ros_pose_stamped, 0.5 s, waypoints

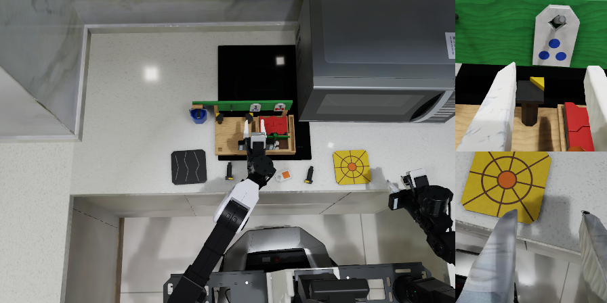R 302 -266 166, 76 16 -63, 20 -98 0, 40. L 509 123 108, 100 -2 -7, -2 -100 0, 41. Camera 59 219 1336, 28 -1 -96, -3 -100 0
right_pose: {position: {x: 0.3021, y: -0.2662, z: 0.1657}, orientation: {x: -0.898, y: -0.090, z: -0.429, w: 0.044}}
right_gripper: {position: 0.0401}
left_pose: {position: {x: 0.5095, y: 0.1226, z: 0.1082}, orientation: {x: 0.730, y: -0.007, z: 0.684, w: 0.008}}
left_gripper: {position: 0.0410}

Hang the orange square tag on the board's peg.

right_gripper: {position: 0.0407}
left_pose: {position: {x: 0.4808, y: 0.1119, z: 0.1134}, orientation: {x: 0.781, y: 0.063, z: 0.612, w: 0.107}}
left_gripper: {position: 0.0766}
